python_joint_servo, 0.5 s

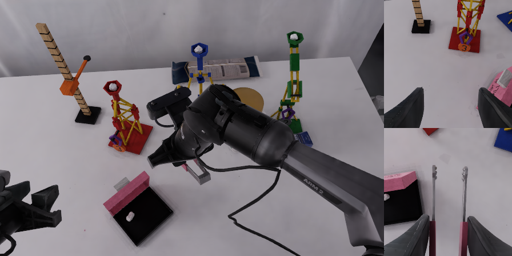R joints 53 106 -96 -3 64 18, 310 32 191, 28 23 -93, 50 -86 -7, 34. L joints 29 44 -29 -49 49 62, 233 293 213, 78 -15 -61, -19 -98 0, 47. Camera 3 5 707, 58 1 -82, -4 -100 -4
right.servo_j([0.917, 1.842, -1.672, -0.045, 1.116, 0.321])
right.gripper.move(0.034)
left.servo_j([0.514, 0.760, -0.512, -0.860, 0.859, 1.080])
left.gripper.move(0.047)

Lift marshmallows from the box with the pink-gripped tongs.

right.servo_j([1.230, 1.935, -1.562, -0.073, 1.029, 0.464])
left.gripper.move(0.048)
